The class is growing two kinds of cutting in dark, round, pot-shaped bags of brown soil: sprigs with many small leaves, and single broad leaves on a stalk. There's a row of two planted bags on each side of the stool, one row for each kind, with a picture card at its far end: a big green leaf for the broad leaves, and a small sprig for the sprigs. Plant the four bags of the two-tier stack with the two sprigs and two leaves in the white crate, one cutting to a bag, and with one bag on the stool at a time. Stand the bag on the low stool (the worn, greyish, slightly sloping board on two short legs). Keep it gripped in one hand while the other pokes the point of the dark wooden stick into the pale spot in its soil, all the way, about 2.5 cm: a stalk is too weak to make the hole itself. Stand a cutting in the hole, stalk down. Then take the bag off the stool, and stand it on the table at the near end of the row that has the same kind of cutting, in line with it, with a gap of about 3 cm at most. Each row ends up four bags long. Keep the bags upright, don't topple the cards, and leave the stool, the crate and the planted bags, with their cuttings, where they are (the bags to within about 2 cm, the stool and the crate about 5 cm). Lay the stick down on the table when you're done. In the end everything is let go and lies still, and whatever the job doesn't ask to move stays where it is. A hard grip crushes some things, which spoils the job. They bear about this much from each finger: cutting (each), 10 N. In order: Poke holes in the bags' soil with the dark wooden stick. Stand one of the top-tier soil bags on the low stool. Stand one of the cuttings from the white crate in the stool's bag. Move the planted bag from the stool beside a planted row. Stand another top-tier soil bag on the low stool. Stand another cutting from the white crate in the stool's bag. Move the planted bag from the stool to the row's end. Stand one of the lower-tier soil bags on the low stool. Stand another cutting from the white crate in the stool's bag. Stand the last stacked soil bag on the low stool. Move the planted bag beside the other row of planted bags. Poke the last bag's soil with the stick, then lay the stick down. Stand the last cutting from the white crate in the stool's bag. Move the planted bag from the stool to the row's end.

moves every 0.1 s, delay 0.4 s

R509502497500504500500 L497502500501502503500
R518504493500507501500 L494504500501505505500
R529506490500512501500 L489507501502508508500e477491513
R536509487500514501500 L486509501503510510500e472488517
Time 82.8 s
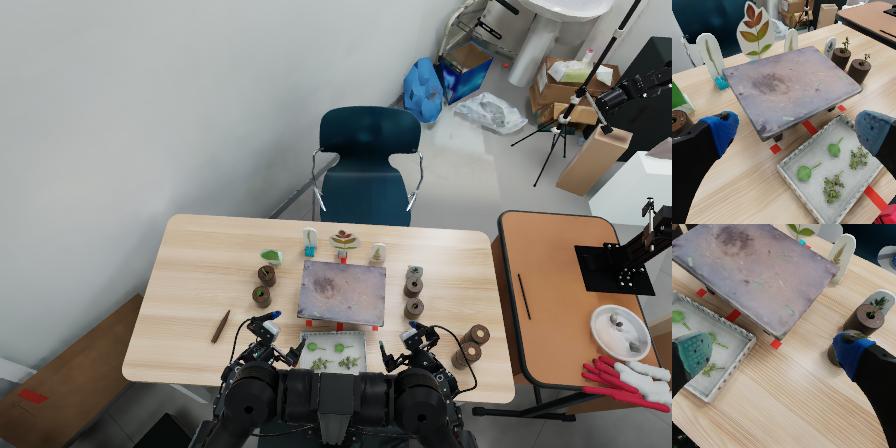C558 R549780337457546578585491552093e572736245 L480769340560528575579496439093e439737250

R533509488500513501500 L488509500502509510500
R533509487500513502495 L489510499502509509500
R535508487501514502495 L488509500503510510500
R535509486500514501500 L486509501502508510500e478485517
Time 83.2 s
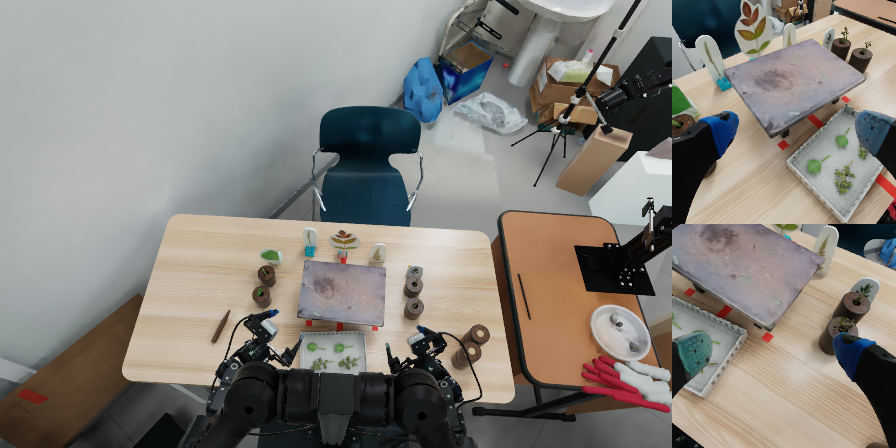C558 R555780334464545582590491544093e571734243 L477770341563530572574504433093e434736253

R535509486500515501500 L487508501502508509500e477482519
R537509486500515502500 L488510499502510510500
R535509486500514501500e497498497 L488511498501509510500
R535508486500514501500 L488509500502509510500
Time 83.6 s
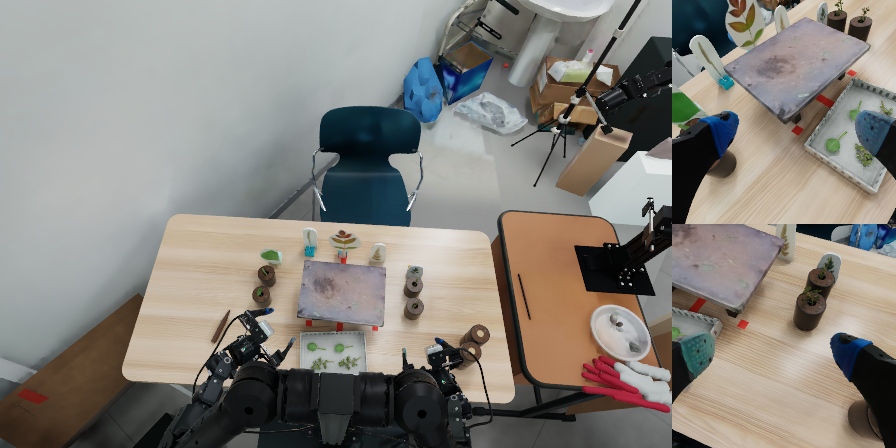C558 R568783329478543588596494527089e568732239 L472774341567536565564518425093e428733258

R536509485500514502500 L488510499502509510500e487487517
R535508486500514501500 L488509499502509509500e488486517
R534508486500514501500 L487510499502509510460
R535507486501515502500 L486510500502510511460
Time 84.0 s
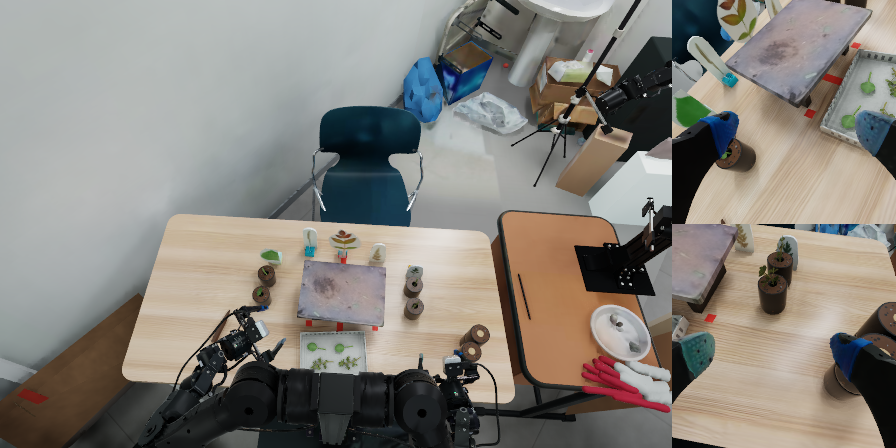C558 R581786324494542591600496509089e565731238 L467777342569543559551529419093e421727265

R531506488501512501500 L488508501502508510473
R524505491500509501500 L486509501503509511492
R521504492501508501500 L484512499503511513500
R513503495501505501500 L481513501504512515500e494491515
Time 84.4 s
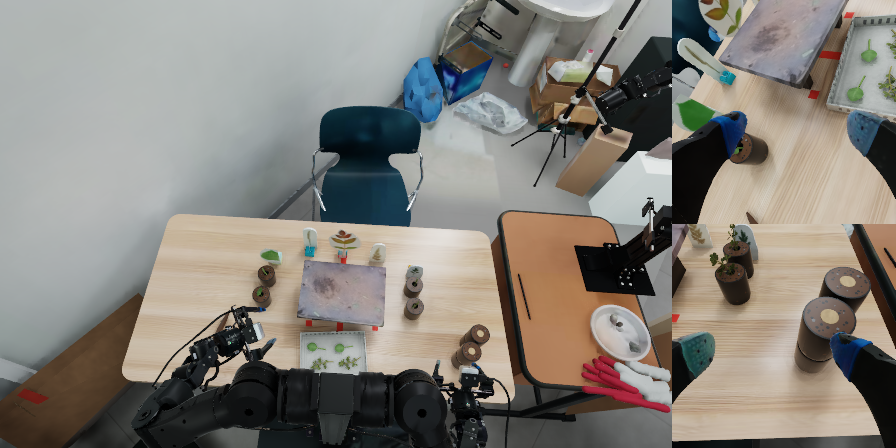C558 R593789318510542590599498490089e564732237 L462780342570550552535539415070e418723271

R505502497 L482512501504512515500e495493514
L481512500503513516500
L481512501503512515500
L481511502504512515500
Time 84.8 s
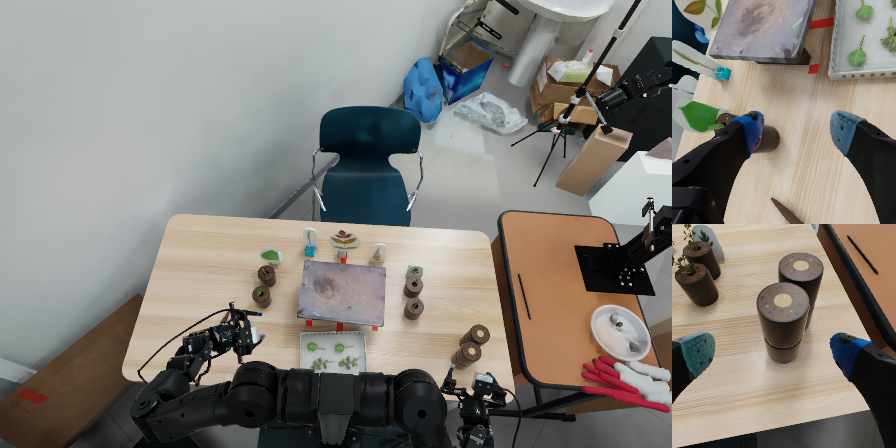C558 R603790315521541589597500478089e564733238 L456784343567559545515549414053e416721275

L482511502504512515500
L482511501504512515500
L482511502504512515500
L482511501503511515500
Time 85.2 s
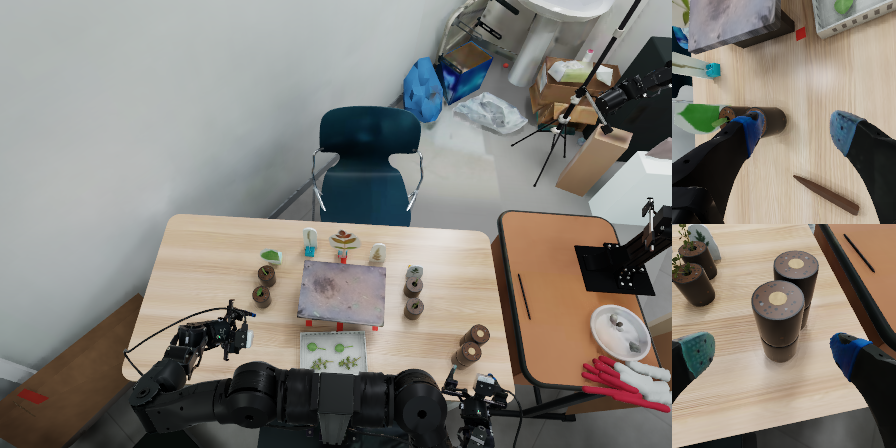C558 R603791314521541589597500477089e564733238 L449789344560570538488555417053e415720279

L482511502503511515500
L482511500503512515500
L483511501503511515500
L483512501502511515500
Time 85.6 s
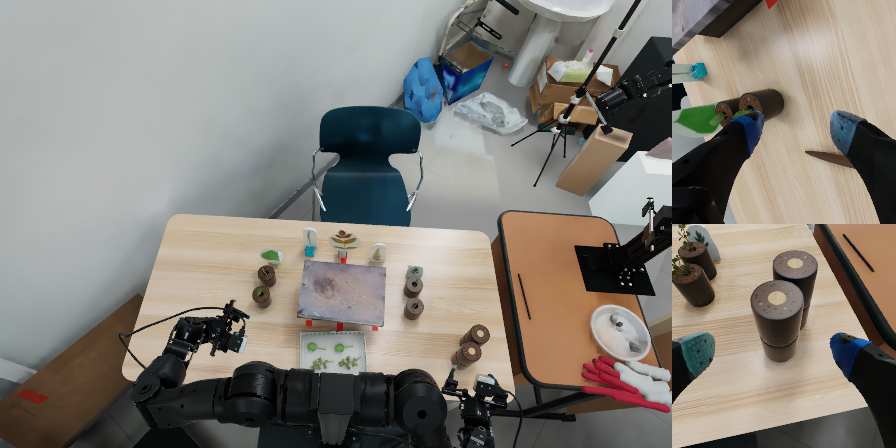C558 R603791314521541589597500477089e564734238 L441793345550580533462555426053e415721282

L484512501502511516500
L483512501502511516500
L484512501502511515500
L484512501502511515500
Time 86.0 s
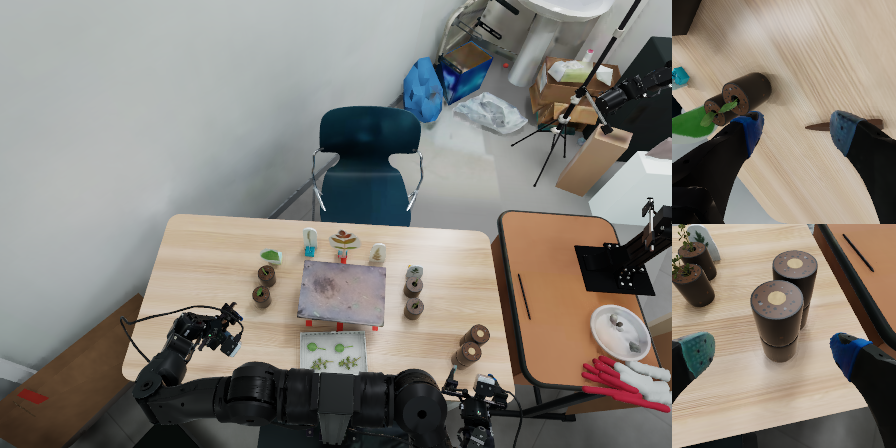C558 R603791314521541589597500476089e564734238 L433797345536588531438547437053e415721284

L483512501502511516500
L483512501502510516500
L486511501501509514500
L491508500500506509500e499497507
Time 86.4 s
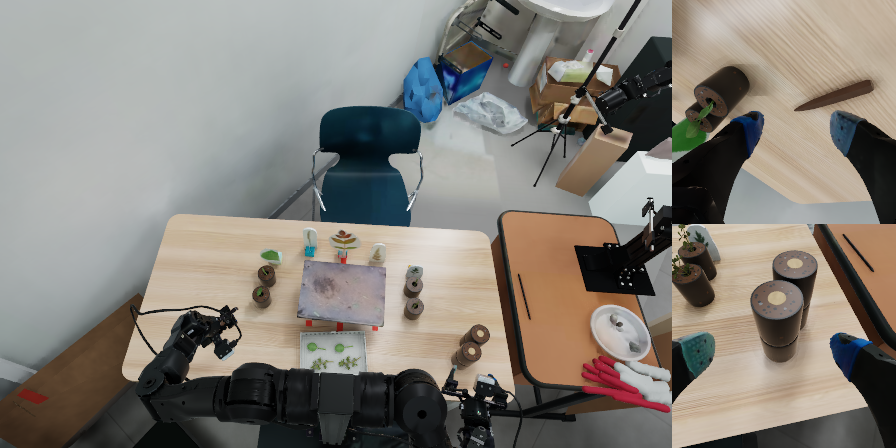C558 R603791314521541589597500476089e564734238 L426801346520593530419533451053e416723285

L492506500500505507500e498495508
L490505499500505508500
L490505500500504508500
L493505499500503506500
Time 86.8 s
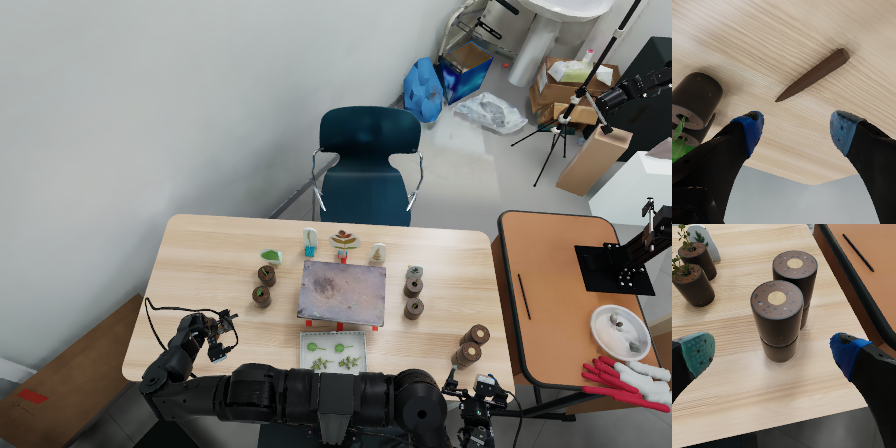C558 R603791314521541589597500476089e564734238 L420805347504595531408516464053e416725286

L495505499500503504500
L495505499500503505500e499496507
L493505499500503506500
L494503499500502504500
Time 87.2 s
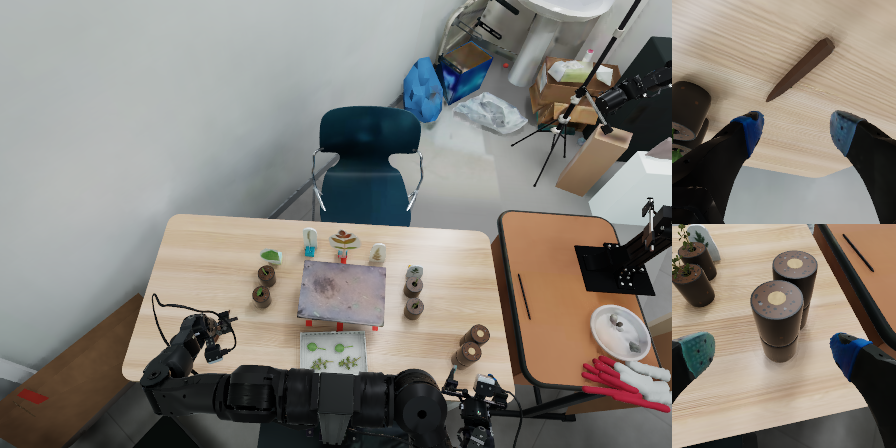C558 R603791314521541589597500476089e564734238 L416807348497595532405507470053e416724288

L496501499
hold
hold
L498501498
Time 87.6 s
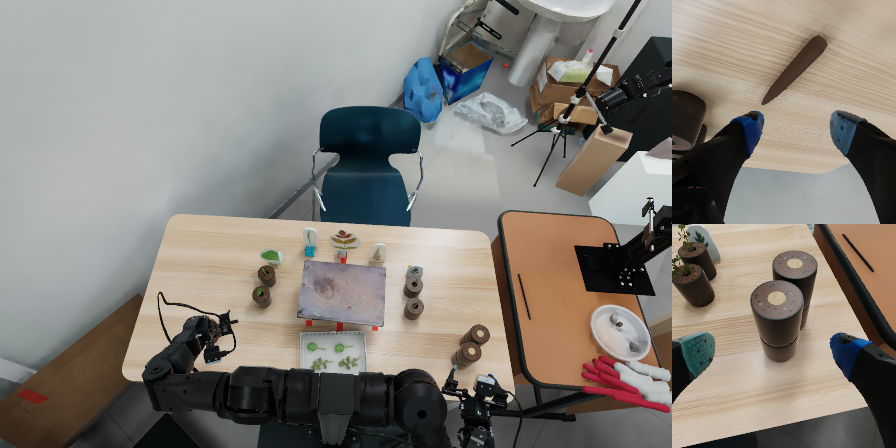C558 R603791314521541589597500476089e564734238 L415809348493594533403502475053e416723290

L498501498
L499500499
L499500499
hold
hold
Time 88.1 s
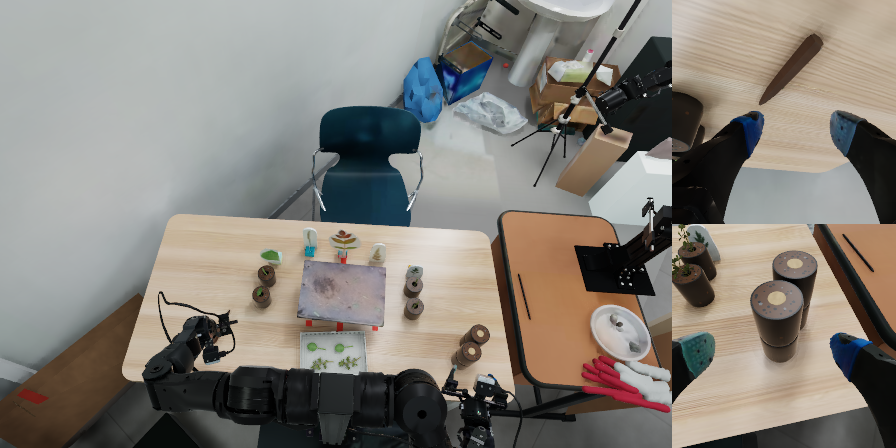C558 R603791314521541589597500476089e564734238 L414809348493594533403501475053e416723290

hold
R502504506 L501509501498499500500
R503508512 L501518503496498499500
R504513520 L503529505494497498500
R505516525 L502534506493496497500
R504511518 L501524505495497498500
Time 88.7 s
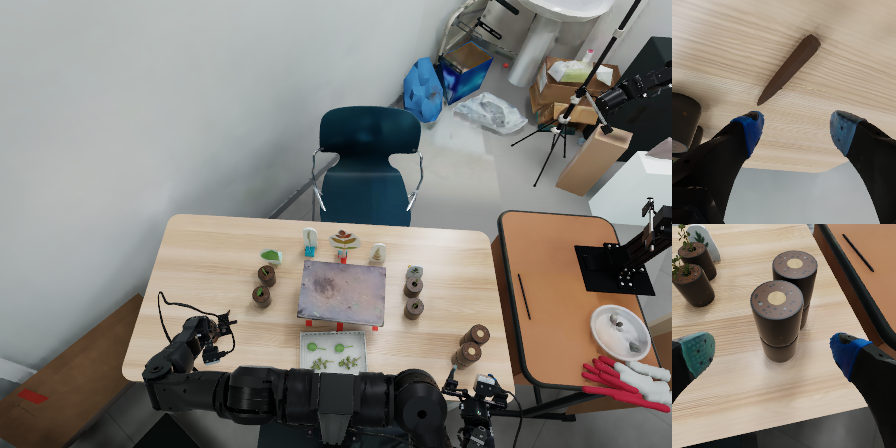C558 R603791314522541589597500476089e564734239 L414809348492594533403500475053e417724291

R504511518 L499517503
R506515521 L498516502
R505514523499500499500 L501512500499500500460e506503512
R505510518 L502504501499500500460e502497509
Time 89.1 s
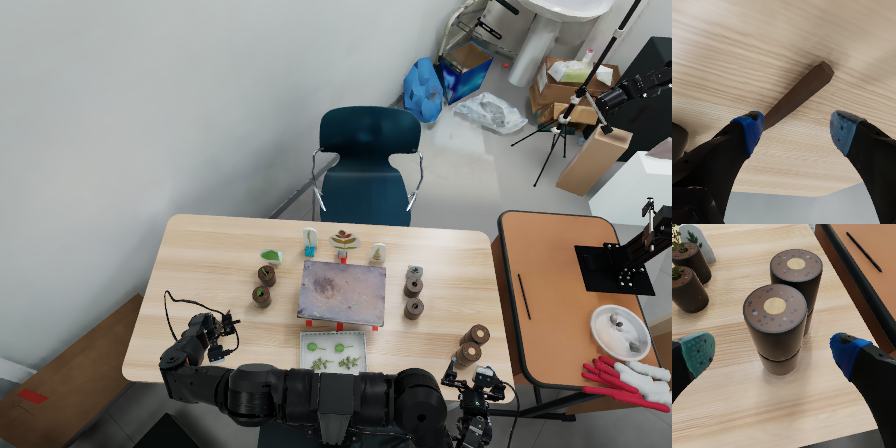C558 R605795322521540589597501476089e566740244 L415820349493597525404500471053e421731297

R503506508499500499460 L501501500499501500460
R503502503499499499460 L500500500500500500479
R502500500499499499469 L501501500500500500483
R501500500499499499487 L502501500500500499483
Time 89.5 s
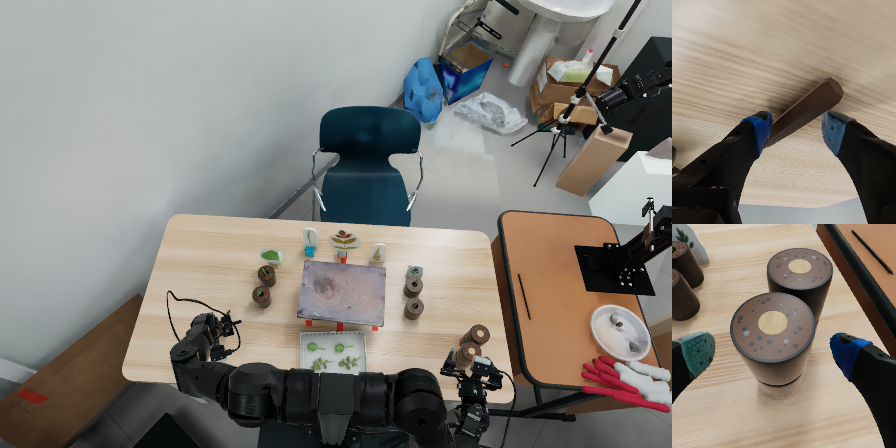C558 R607800329522540589597501476089e568744250 L414825350492597524405500470031e424734301

R501499501499500499487 L501500500500500499483
R501499501500500499487
L501490500
L501479500
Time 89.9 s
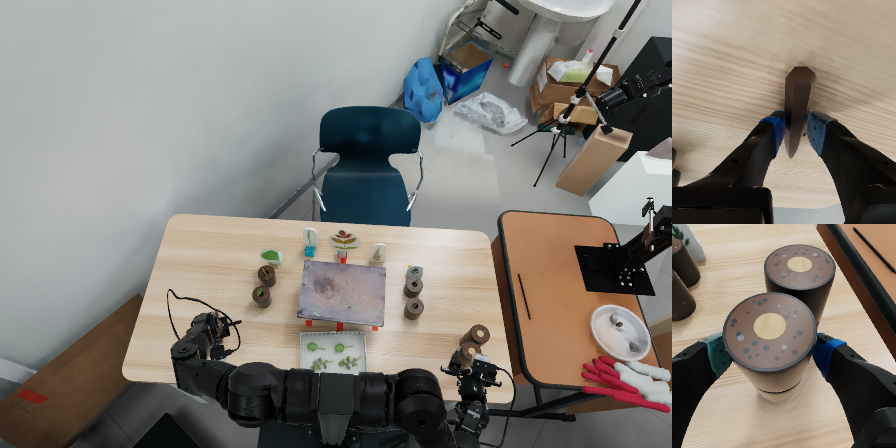C558 R607802330522541589597501476058e568745252 L414825350492597523404499471018e424733302

R499490499 L511468497499496495490
R498480498 L524464494498492490490
R484478503502495500490 L532469493498492487490
R472483510503491500490 L532475493499492488490
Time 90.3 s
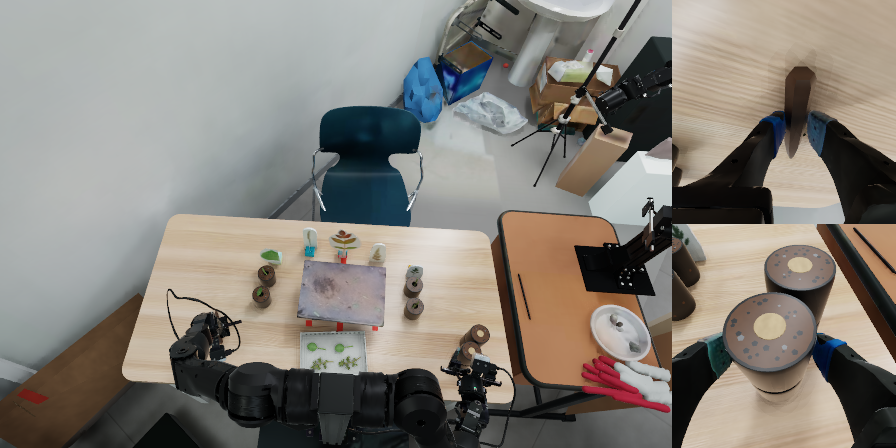C558 R607802330522541589597501476058e568745252 L414823350492597523404499470018e423732301

R467489512502490501490 L527481493498493490490
R465492512503490501490 L525483493498494490490
R464493513503489501490 L524482494498493490490
R462495513503489501490 L524482493498492490490
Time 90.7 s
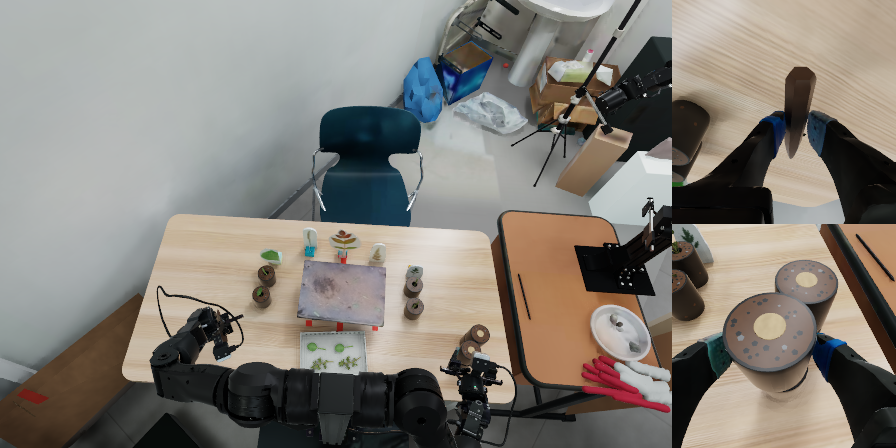C558 R604797330519542589598499480058e568743249 L422811346502598519409510460018e418723296

R476495509503493501490 L516488496499495493490
R475495510503493502490 L516488497499496493490
R469493513503491502490 L519485497498493492490
R461492516504488502490 L524482496498492490490
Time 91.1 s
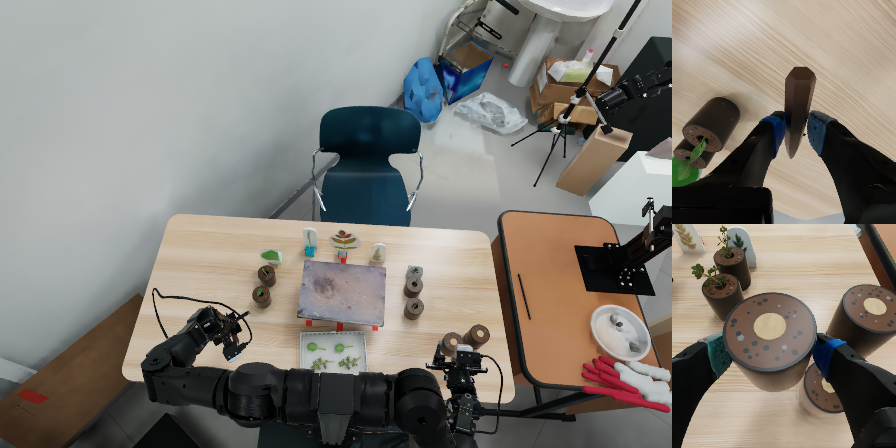C558 R591795335505541591600499495058e568742248 L432805343514598516416520450018e416719293

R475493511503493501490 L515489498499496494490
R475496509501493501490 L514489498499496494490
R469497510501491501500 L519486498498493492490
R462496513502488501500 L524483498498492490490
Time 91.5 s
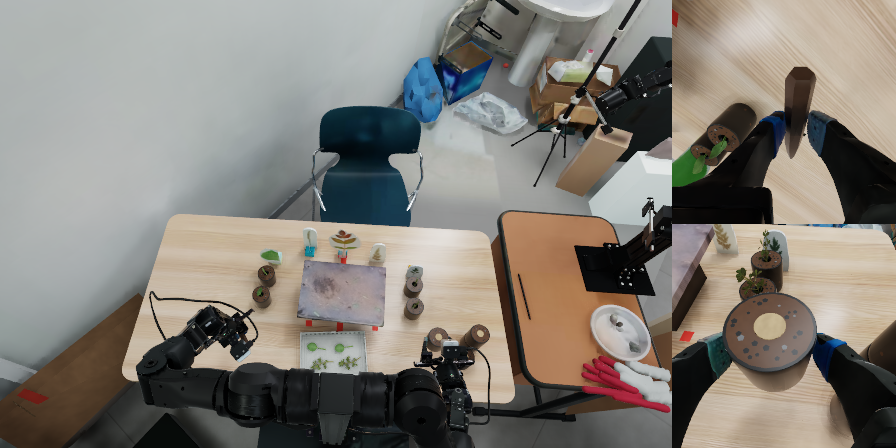C558 R580794339494540592600500507057e568743249 L440800340524596514424527441018e415717292

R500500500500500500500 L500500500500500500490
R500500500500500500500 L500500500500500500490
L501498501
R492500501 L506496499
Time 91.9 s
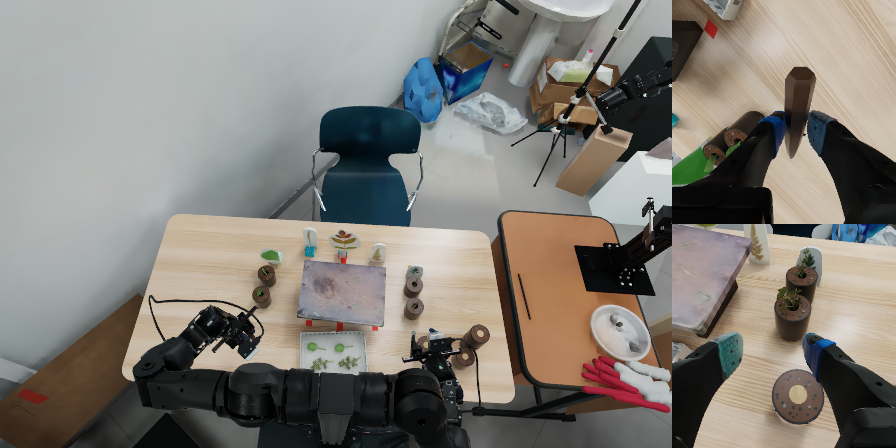C558 R569792343483538591598500518045e568744250 L447795339533594513433533434018e414715291

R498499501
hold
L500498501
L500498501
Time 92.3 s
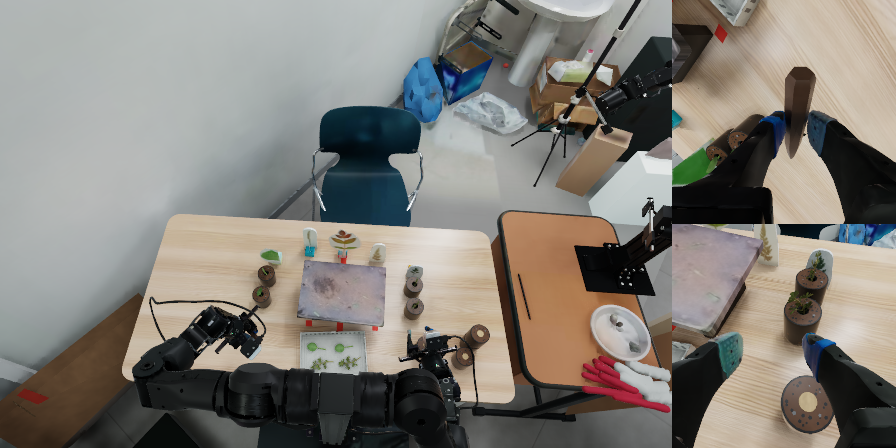C558 R568792344481538591598500520045e568745251 L448795338534593513434534433018e414715290

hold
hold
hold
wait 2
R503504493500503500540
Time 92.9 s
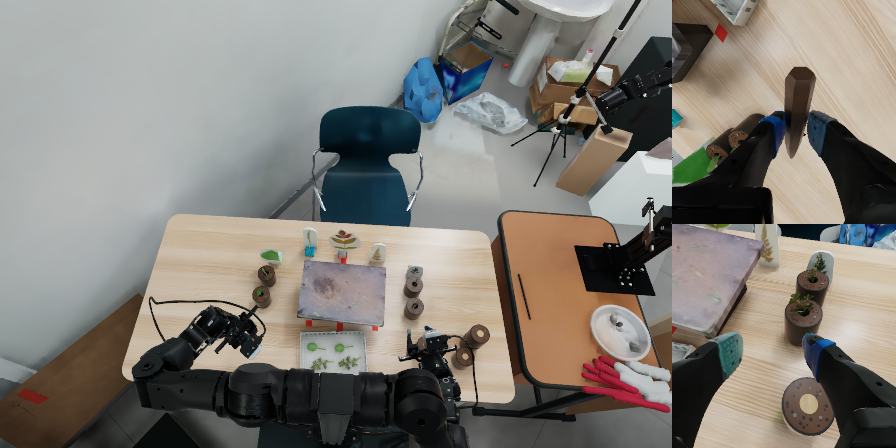C558 R568792344481538591598500521045e568745251 L448795339534593513434534433017e414714290

R507509486499505500540
R512516476498509500530
R516520470498512499511
R513519473497510500500
R512517477497509500500
R512513481499508500500
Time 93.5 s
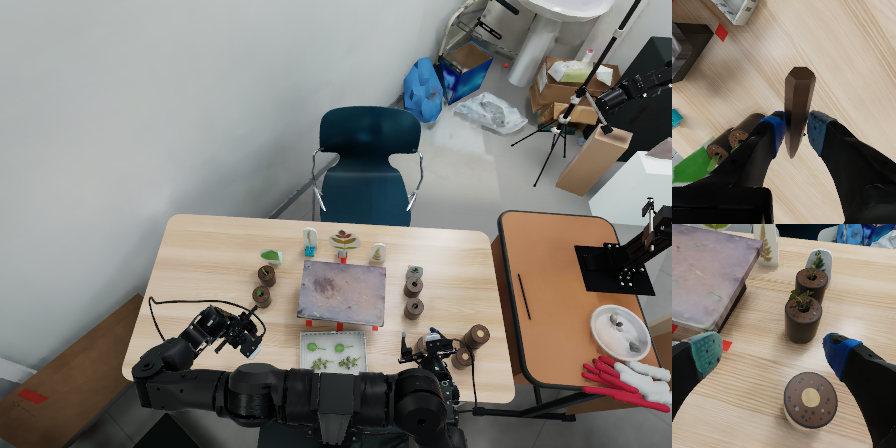C558 R568793341484537592598500517081e566744249 L448794339534593513434534433017e414714290

R510512482499507500500
R508511484498506499500
R507508487498505499500
R505506491499503500500
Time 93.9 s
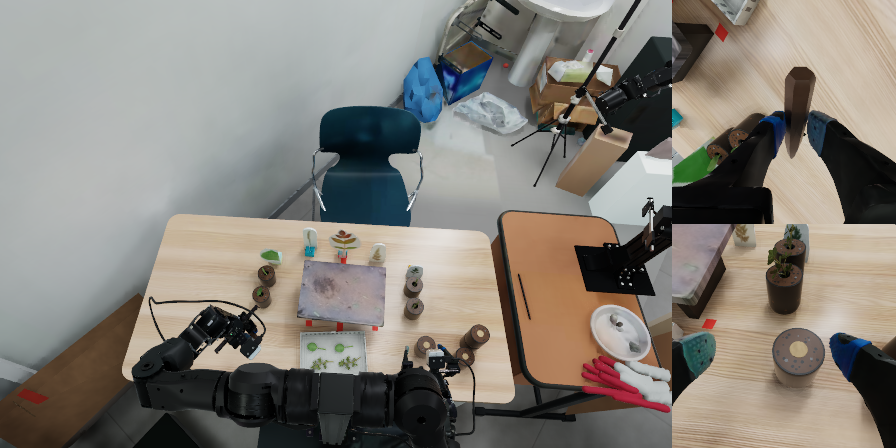C558 R573800332495539592600501505088e562743246 L448794339534593513434534433017e414714290

R505505493500503500500
R505504493499503500500
R504505492499503499500
R505504492499504499500
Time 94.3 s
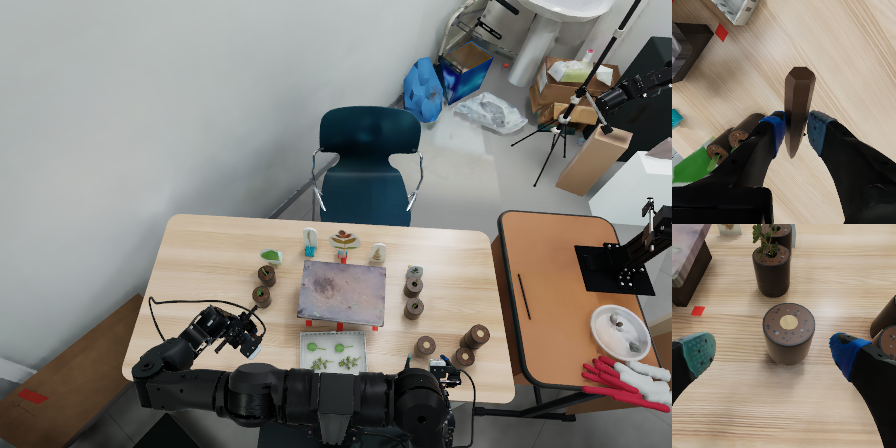C558 R575803327501540592600501498088e560743244 L448794339534593513434534433017e414714290

R504506491499504500500
R504504494
R503502496
R502501498
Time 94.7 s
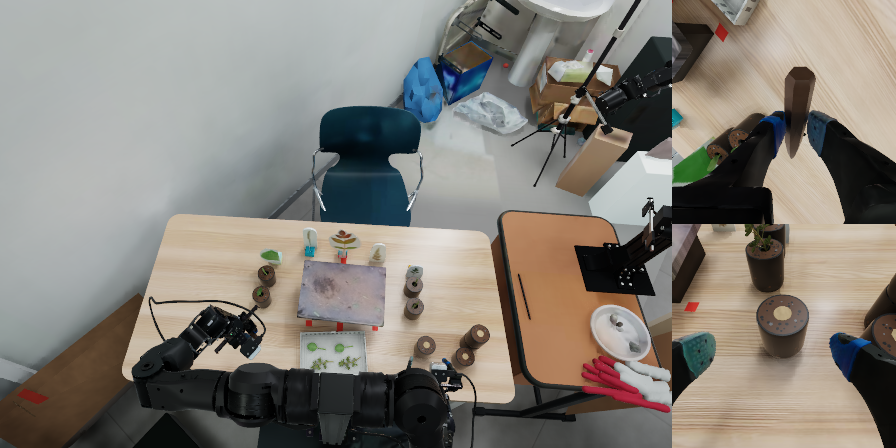C558 R576804325504540592600501496088e560743244 L448794339534593513434534433017e414714290

R502500498
R502500499
R502501499
hold
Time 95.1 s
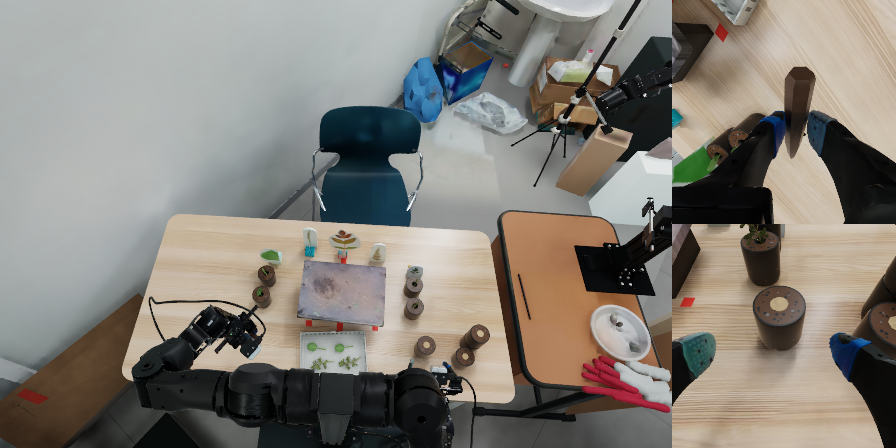C558 R577805324506541591600501494088e559743244 L448794339534593513434534433017e414714290

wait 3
R501506508
R501513517
R501519527
R501522530
R501516523
R501512519
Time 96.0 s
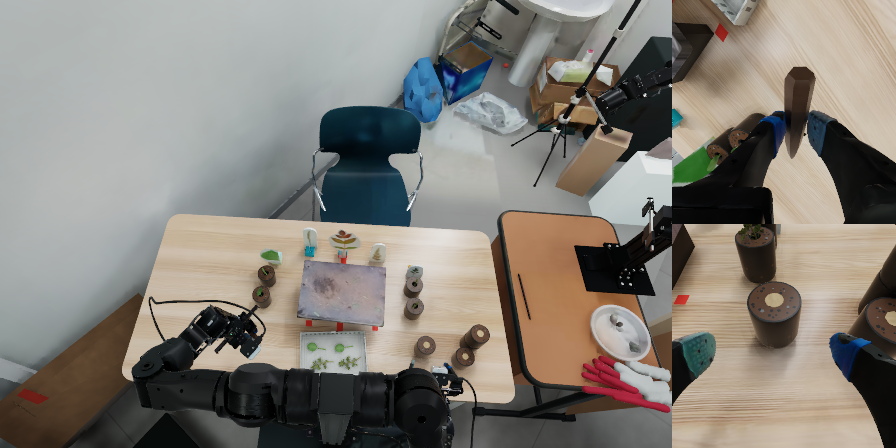C558 R578807324507541591600500492088e559744246 L448794339534593513434534433017e414714290

R501512518
R500509512500498499460 L507496500499498497490
R500502506500499499460 L514491500499496494490
R501500501500499499469 L523484500498493491490
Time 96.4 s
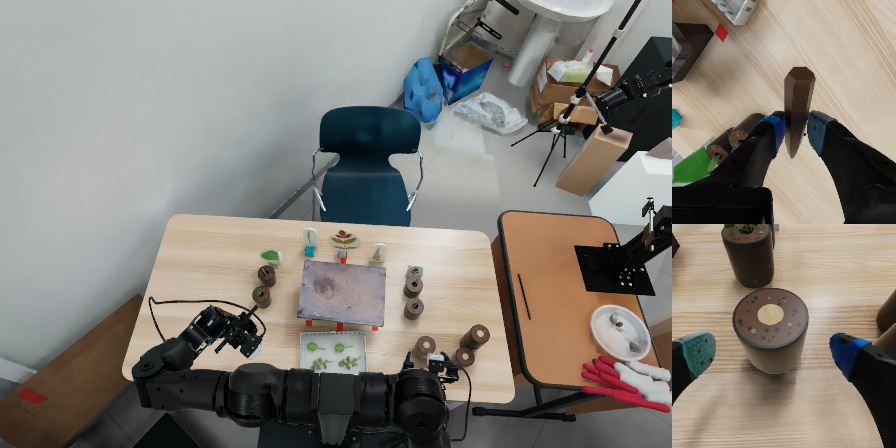C558 R578814334508541591600501491088e559751255 L448794339534593513434534433017e414714290

R501500500499499500487 L528480499497491489490
R501500500499499500487 L522485500498494492490
R501501500499499499487 L521485500498494492490
L526482501497491489490
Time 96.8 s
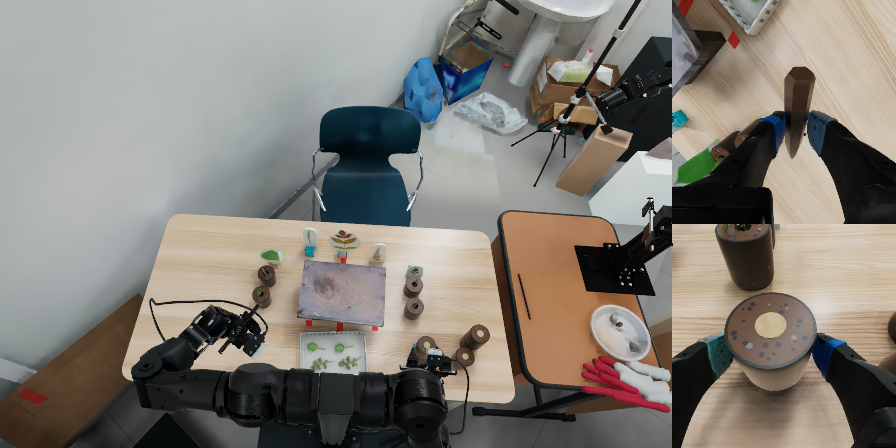C558 R578817338507540591600501492058e560753260 L452792338539591513440537429017e414714290

L523485501498493491490
R500489498 L524485502497493491490
R499479497 L529481503496490487490
R490470502502497500490 L532480505497490486490
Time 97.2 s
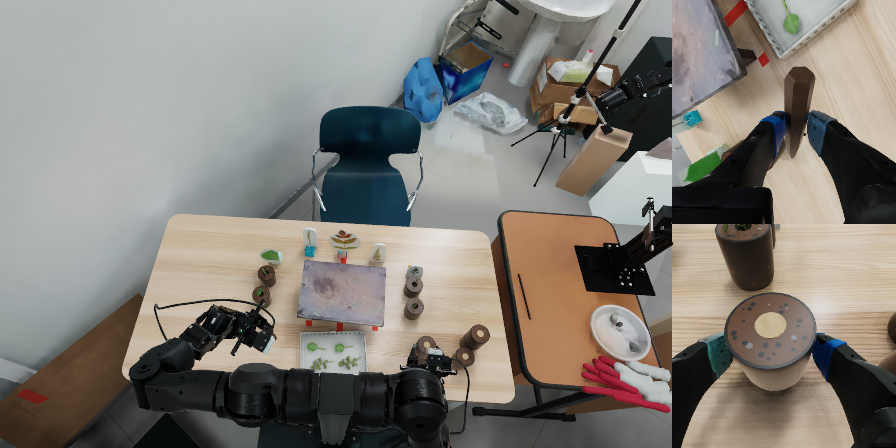C558 R579817338507540591600500492058e560753259 L462785338550585515454541421017e414713289

R482464510504493500490 L528484505498492489490
R477463513505491501490 L525486505499493490490
R475467513505491501490 L523486505499493490490
R471472513504489501490 L522487506498493490490
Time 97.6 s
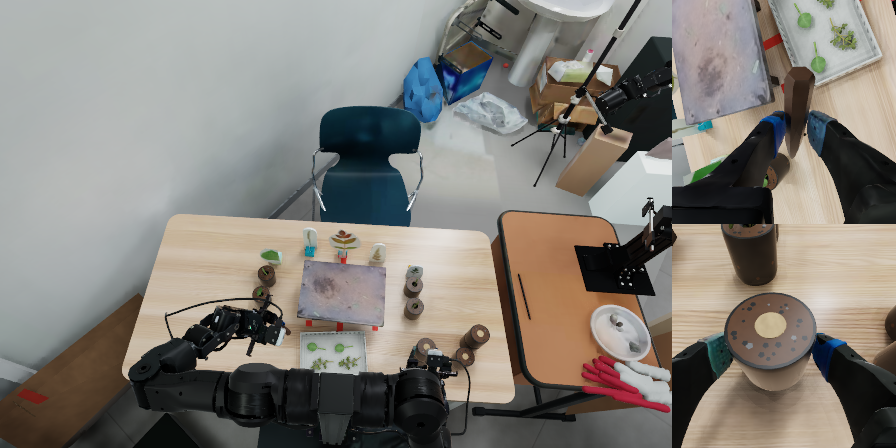C558 R577814336506545589600500494058e560751255 L473778339561577518472542414017e414713289

R468473515504488501490 L522488507498493490490
R478479512504492501490 L516492505499496494490
R477480512504491502490 L515492506499496494490
R472480512503489501490 L518490508498494491490
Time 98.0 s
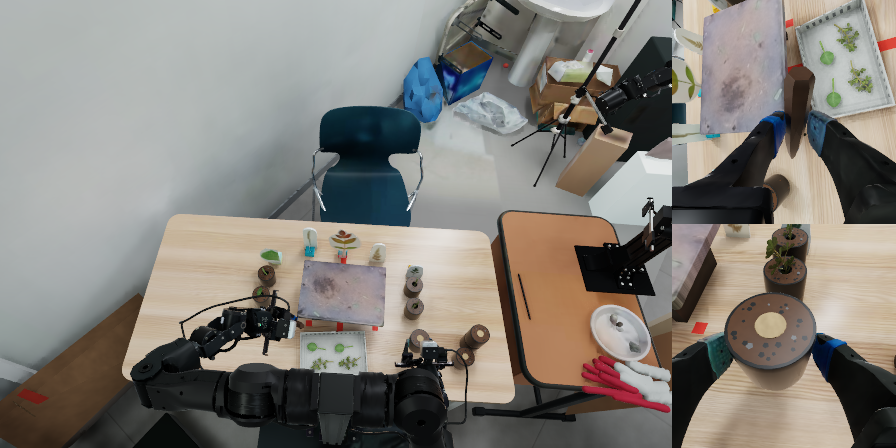C558 R569803339496542591600500505058e561748251 L482773340569569522488542410017e414715290

R465475516505487501490 L522487510498492490490
R476480513505491502490 L515491507499495494490e502503507
R475483513504491502490 L516491507499496493490e502504508
R471484514504489501490 L517492509498494492490
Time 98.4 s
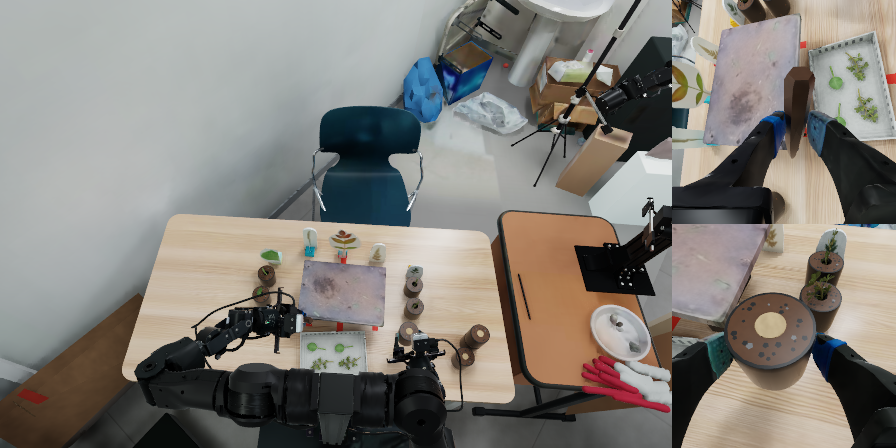C558 R560797343484541590598501517058e562747251 L489769342574562526499539408017e415718292

R462479517505486502490 L521490511498492490490
R476483513504491502490 L514494506499495493490
R475486513504491502490 L515493507499496493490
R469489514504488501490 L517493511497493492490
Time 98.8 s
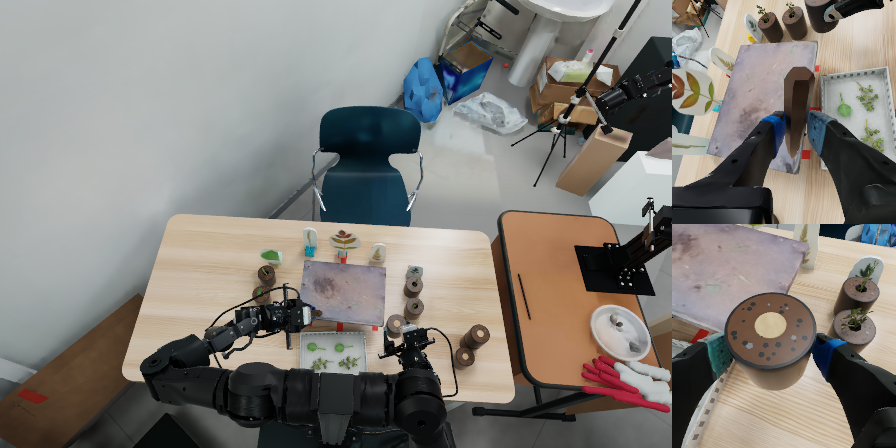C558 R550793347471540587595501531058e563748253 L495765345578555531511536407017e416720294

R461487516505485502490 L521491513497492490490
R463490517504486502490 L520491515498492489490
R463493517504486502490 L520492516498492489490
R463494517504486503490 L519493517497492490490
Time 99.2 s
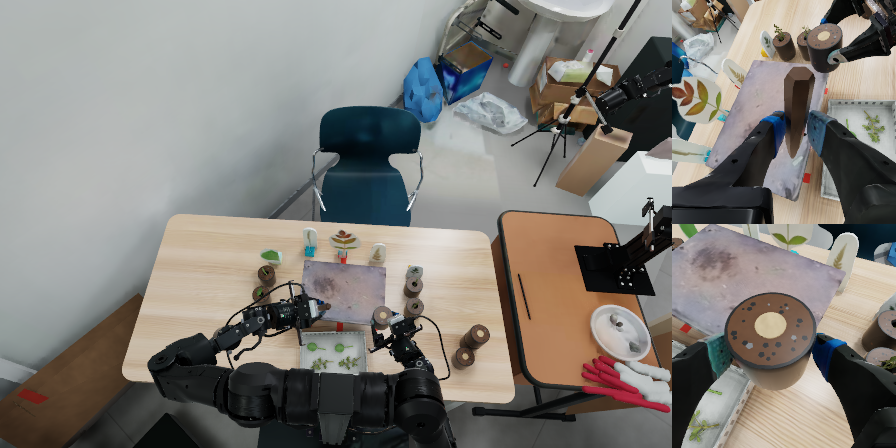C558 R539789352459537583590501544058e564751258 L502762348581547536523531408017e418725297

R476493511503492503490 L511496510498495494490
R480497510503494503490e503502519 L509496510499495495490
R479502509503493503490e503501522 L510496511499494494490
R478502510503492502490 L512495511498495493490
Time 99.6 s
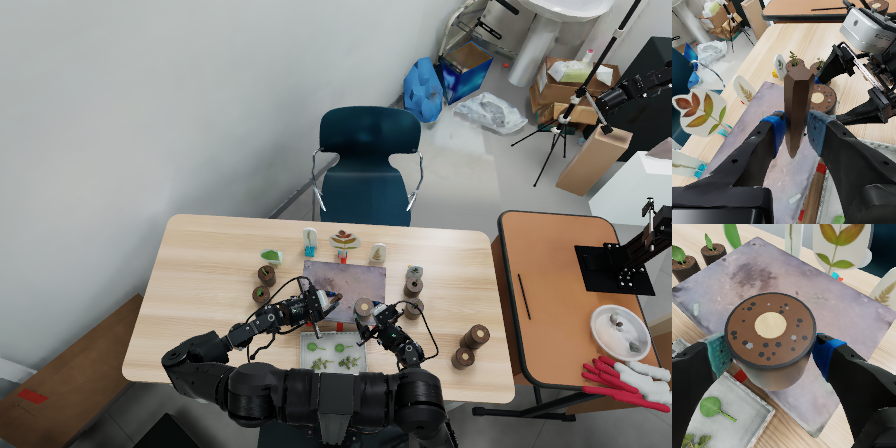C558 R526788358443535574579499561058e564754267 L510758354583536543537523410017e422731300

R483501509503494502490 L509498509498496495490
R484499507502495503490 L507498508499496496490
R488496505502497503490 L505499505500498498490
R493497504502499503490e504498509 L503502503500499499490
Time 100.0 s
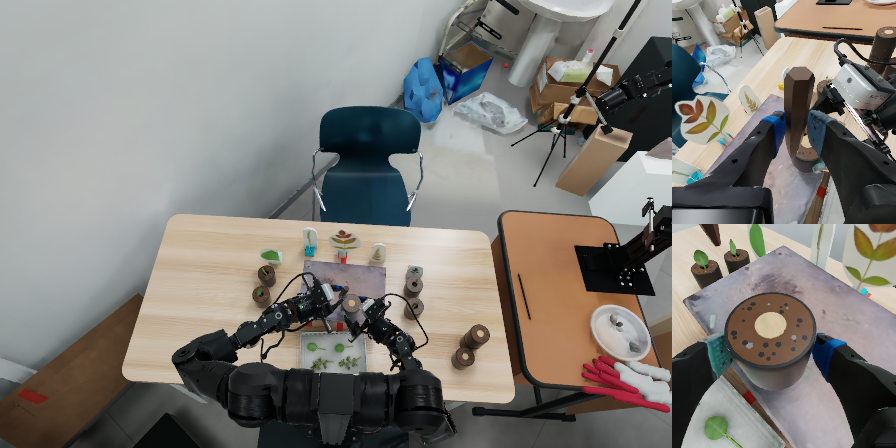C558 R517790361435533568572500570058e564756275 L515756357582530548545518412017e426735303

R495499503502499503490e505498508 L501505503500499499490
R497502502 L502506503
R498501504 L502507502499499499490
R497502503 L503507501
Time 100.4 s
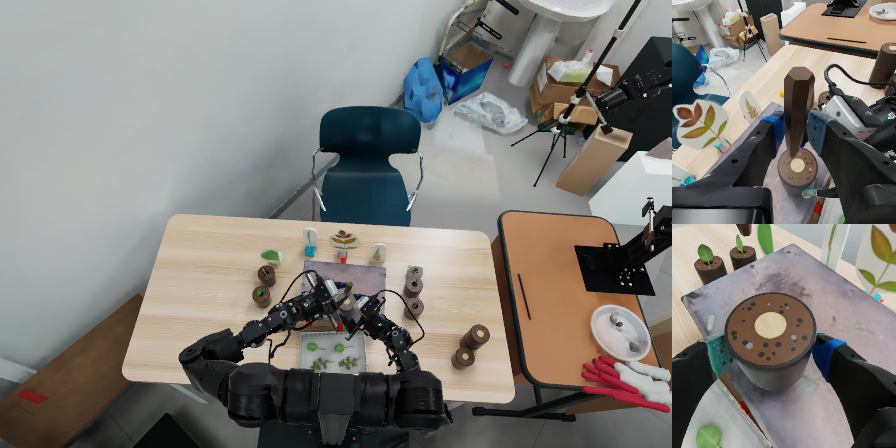C558 R514792363431533565568499573058e564756280 L517756359582527551549514414018e429738304

R497504503 L503508501500499499490
R497504502 L502505501
R498503500e502499504 L501503500
R499503500e503499503
